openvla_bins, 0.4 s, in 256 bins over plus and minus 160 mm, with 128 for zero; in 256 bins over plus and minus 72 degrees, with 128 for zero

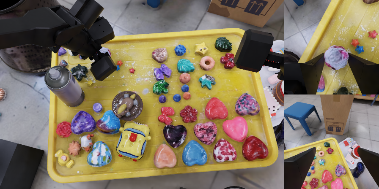R 261 -88 455, 18 -51 84, 97 23 -6, 86. L -117 -119 739, 32 10 94, 53 81 -27, 43. Camera 679, 0 -32 -95

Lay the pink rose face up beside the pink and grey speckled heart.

128 128 128 128 128 128 255 125 125 112 128 128 128 112
